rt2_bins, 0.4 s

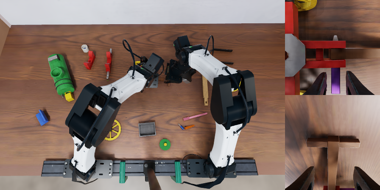R 413 -92 42, 4 35 -94, -99 13 1, 40. L 397 3 45, 38 -10 -92, -11 -99 7, 22. Camera 56 27 794, 34 0 -94, 0 -100 0

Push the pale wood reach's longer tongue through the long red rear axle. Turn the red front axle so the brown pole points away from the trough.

0 128 124 143 127 127 128 145 121 128 143 129 131 127 195
